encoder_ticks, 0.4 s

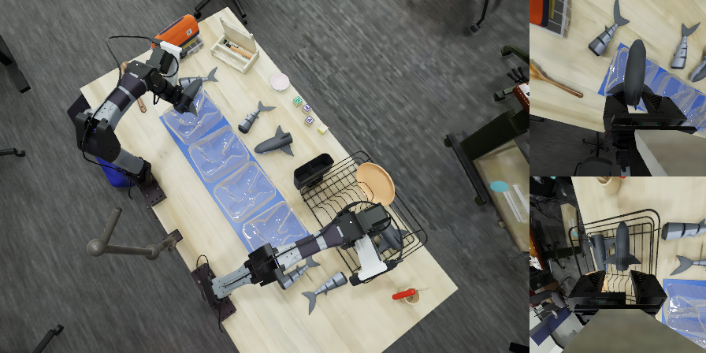R joints -11 132 131 -66 12 88, 526 -388 140, 33 -28 -90, -92 14 -37, 69. L joints 32 84 72 -63 8 5, 279 391 147, 28 2 -96, 43 -90 11, 47. Camera 180 -306 1258, 16 24 -96, 82 -57 0
1921,3556,3538,1296,2187,3048,69,2412,3008,2865,1335,2137,2105,47

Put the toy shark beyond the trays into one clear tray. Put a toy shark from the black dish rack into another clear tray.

1920,3564,3554,1293,2162,3051,70,2412,3008,2865,1335,2137,2106,3
